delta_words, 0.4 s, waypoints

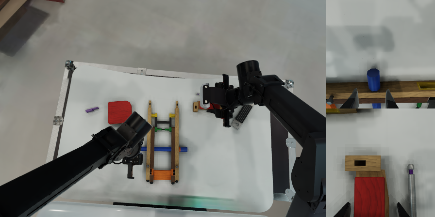R 165 743 182, -50 87 3, 5 0 100, 45. L -76 711 30, 15 99 -1, 3 0 100, 27. Camera 759, 0 98 22, 100 0 0

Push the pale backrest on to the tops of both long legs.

R down 1 near 1 tipaway 0 close 45 L right 0 close 1
